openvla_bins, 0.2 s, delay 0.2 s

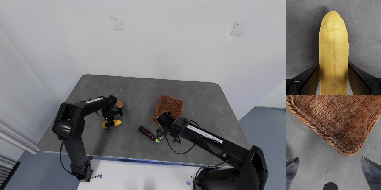R 165 207 737, 14 24 96, 90 -43 -2, 88. L -223 201 856, -4 68 73, 21 72 -66, 38. Camera 799, 3 -68 -73

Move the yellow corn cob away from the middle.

93 121 132 94 101 106 255 128 128 128 127 128 128 195
